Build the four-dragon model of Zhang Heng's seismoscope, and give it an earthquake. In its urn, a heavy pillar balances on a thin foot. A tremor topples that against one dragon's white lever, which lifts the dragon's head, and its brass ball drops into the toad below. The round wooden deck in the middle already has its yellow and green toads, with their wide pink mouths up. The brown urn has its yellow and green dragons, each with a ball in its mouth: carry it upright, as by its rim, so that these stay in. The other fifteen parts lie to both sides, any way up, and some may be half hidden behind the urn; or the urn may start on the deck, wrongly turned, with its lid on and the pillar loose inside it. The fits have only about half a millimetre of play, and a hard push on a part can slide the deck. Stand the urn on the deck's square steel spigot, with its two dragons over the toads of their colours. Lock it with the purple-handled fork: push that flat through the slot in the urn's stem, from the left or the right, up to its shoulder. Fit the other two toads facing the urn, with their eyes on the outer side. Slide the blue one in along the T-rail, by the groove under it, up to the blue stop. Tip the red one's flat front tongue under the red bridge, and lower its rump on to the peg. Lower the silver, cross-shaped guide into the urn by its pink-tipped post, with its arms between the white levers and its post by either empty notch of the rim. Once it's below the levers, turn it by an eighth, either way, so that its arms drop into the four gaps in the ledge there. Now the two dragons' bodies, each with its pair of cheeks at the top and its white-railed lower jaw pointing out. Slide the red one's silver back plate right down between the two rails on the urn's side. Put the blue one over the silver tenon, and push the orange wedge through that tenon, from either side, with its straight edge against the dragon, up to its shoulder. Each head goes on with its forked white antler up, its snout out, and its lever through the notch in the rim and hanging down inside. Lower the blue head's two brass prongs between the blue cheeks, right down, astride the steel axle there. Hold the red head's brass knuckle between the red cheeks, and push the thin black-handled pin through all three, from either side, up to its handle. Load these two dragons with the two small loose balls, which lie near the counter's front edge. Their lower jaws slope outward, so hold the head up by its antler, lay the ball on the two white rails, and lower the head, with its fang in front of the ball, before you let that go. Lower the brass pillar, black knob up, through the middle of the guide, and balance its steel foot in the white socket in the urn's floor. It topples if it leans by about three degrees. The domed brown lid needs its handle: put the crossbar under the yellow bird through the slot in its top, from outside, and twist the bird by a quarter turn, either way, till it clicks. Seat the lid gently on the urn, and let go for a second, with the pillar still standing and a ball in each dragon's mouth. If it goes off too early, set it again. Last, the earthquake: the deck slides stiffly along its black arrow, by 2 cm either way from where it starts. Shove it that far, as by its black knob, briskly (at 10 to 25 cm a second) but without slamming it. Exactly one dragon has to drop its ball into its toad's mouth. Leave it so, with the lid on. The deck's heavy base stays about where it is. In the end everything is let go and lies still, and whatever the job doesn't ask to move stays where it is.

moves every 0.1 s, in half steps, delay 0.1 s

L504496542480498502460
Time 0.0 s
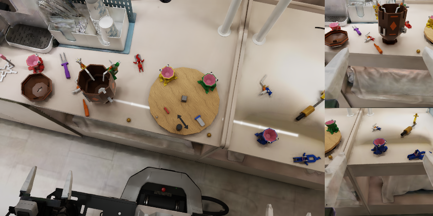C574 R587687228519512598598505481098 L419683254513509599599501487098

L507490582460496503460
L511502626444496506460
L514504654438496507460
L516512678440494507466
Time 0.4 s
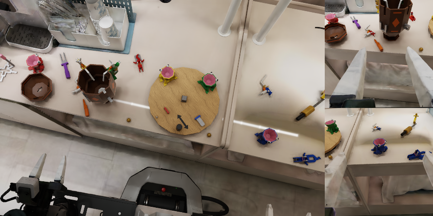C574 R587687228519512598598505481098 L420681269510531594599501489037

L518520696442496505482
L519530706448496503495
L520538708454496504500
L517542692460496503500
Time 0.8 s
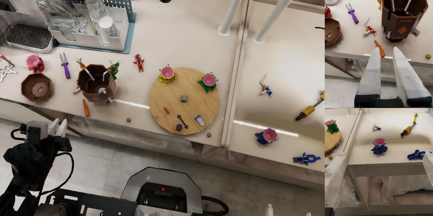C574 R587687228519512598598505481098 L423682298508556583600500491019

L515542670468496502500
L509536618482498501500
L505532574492500501500
L502520534
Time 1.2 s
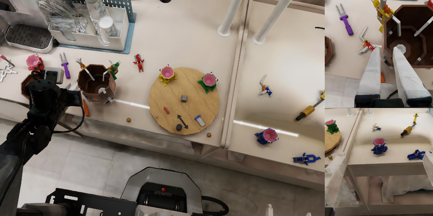C574 R587687228519512598598505481098 L426689323506568573600499492019

L499508514
hold
hold
hold
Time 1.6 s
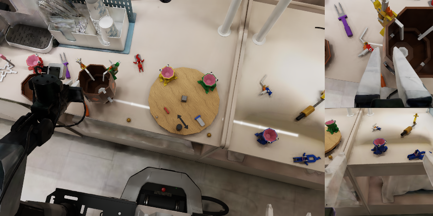C574 R587687228519512598598505481098 L426691324506569572600499493019

hold
L504510513
L508518523502502502500
L511526524
L510524521498502502500
L507518517
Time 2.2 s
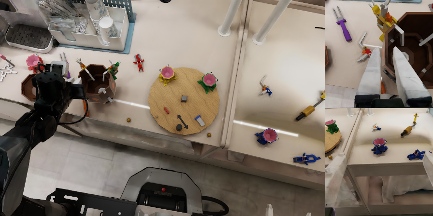C574 R587687228519512598598505481098 L427694328506568573600500492019

L505514515
L504514511
L502512512
L502512512
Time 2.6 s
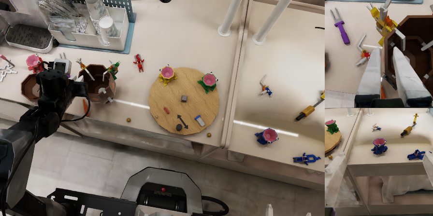C574 R587687228519512598598505481098 L427696331506568573600500492019

L502512512
L501508508
L501504504
hold
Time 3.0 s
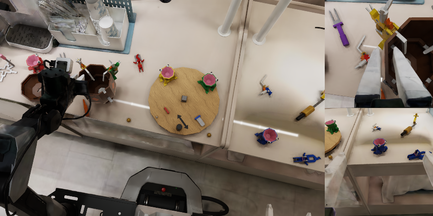C574 R587687228519512598598505481098 L427697332506568573600500492019

hold
hold
L502502500500502500481
L502502500500500500481
L500502500500500500493
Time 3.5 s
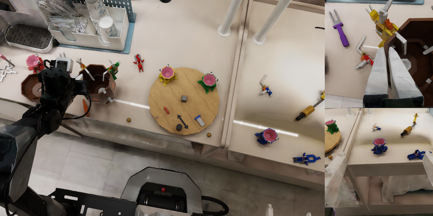C574 R587687228519512598598505481098 L427697332507568573600500491004

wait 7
L500494500501500496497
L498488502501498494497
L498486502501498492497
L498486500500500490497
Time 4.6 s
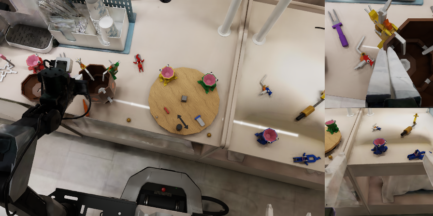C574 R587687228519512598598505481098 L427697333507568573600498492004

L500480498501502494497
L504472499
L504462499
L505454503
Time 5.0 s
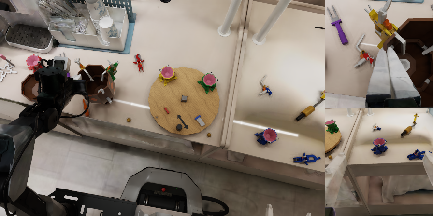C574 R587687228519512598598505481098 L426697332508571570600497492004

L505442505508500497497
L506430509511500496497
L506420513513502496497
L506418513513502496497
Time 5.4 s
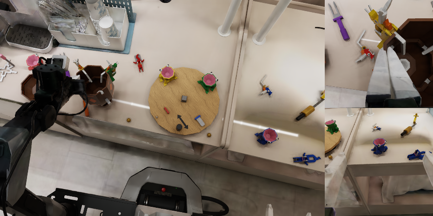C574 R587687228519512598598505481098 L426693331507572568600497493004

L506420513513502496497
L506422511514502497497
L506436509514502497497
L506450509513502496497
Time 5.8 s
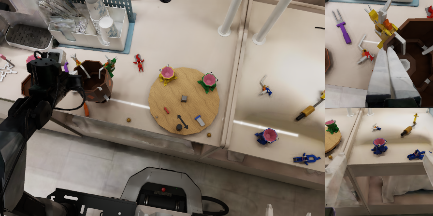C574 R587687228519512598598505481098 L426686331508572569600497492004

L505460507511502496497
L505462507511502496497
L505462507511502496497
L503462508511500496497
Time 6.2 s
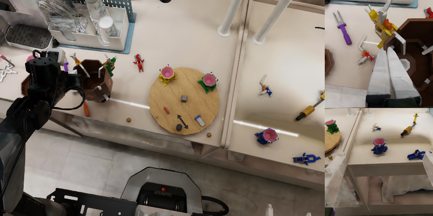C574 R587687228519512598598505481098 L427686331508572569600497492004

L503468508510500498497
L501478506506500499497
L501490504
hold
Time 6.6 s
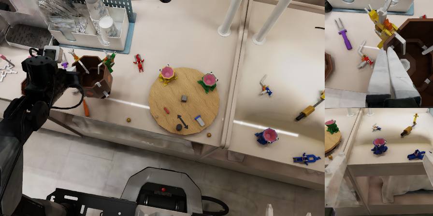C574 R587687228519512598598505481098 L427681333509568572600496491004

hold
hold
L525502491
L548502485
L570502481500506500497
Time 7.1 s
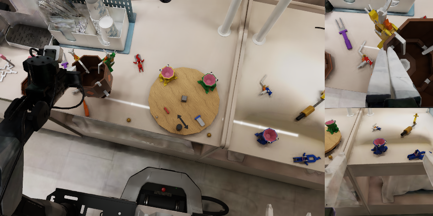C574 R587687228519512598598505481098 L430681331508569572600496493004

L576504480500508502497
L572504483
L574506484500506500497
L574504484
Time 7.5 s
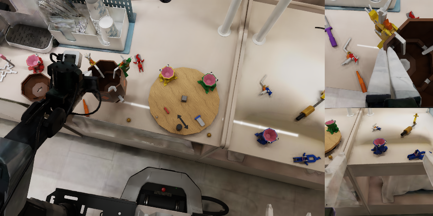C574 R587687228519512598598505481098 L443682328510569572599497490004

L575506486
L573506489500504502497
L575508488498506502497
L575508490498506502497
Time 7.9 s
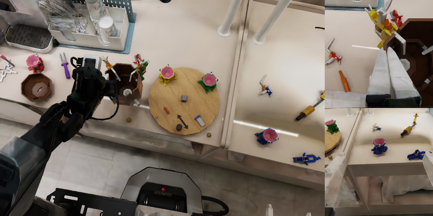C574 R587687228519512598598505481098 L457682325511569572599497488004

L576506492
L577504496
L575504497500504502497
L575506498500506502497
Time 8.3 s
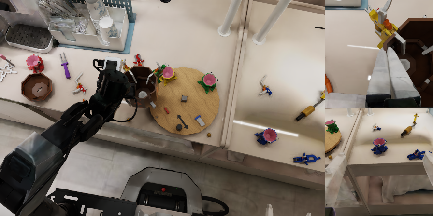C574 R587687228519512598598505481098 L470683324512569572599497486004

L573506499
L575506500500504502497
L576506502
L576504504500504502497
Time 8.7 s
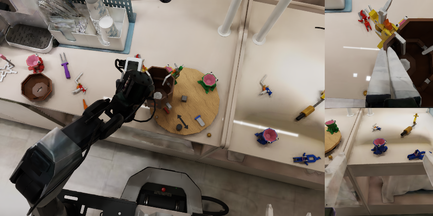C574 R587687228519512598598505481098 L484683325514569571599497484004

L572504505
L545502504
L539502503
L537502503501500504497
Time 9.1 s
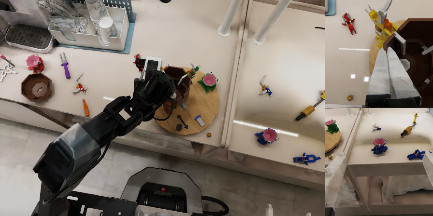C574 R587687228519512598598505481098 L494684325514569571598498482004

L542502505
L535504500
L525502502
L519500503502500502497
